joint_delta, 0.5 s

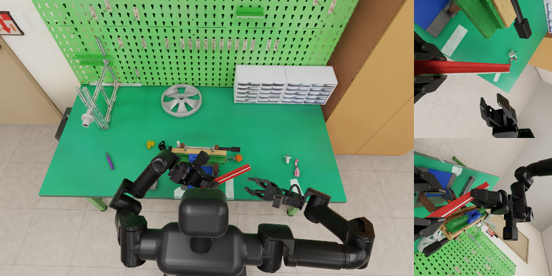R joints -43 -94 85 -114 -18 -47 6, 325 -203 286, 36 92 -17, 75 -18 63, 41. L joints -35 27 -32 -118 110 82 37, 338 -45 263, 12 -74 -66, -83 -44 34, 25. Camera -151 -29 1428, 54 2 -84, 4 -100 0

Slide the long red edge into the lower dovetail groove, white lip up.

R511505524455685623312504 L402467302592471463558487
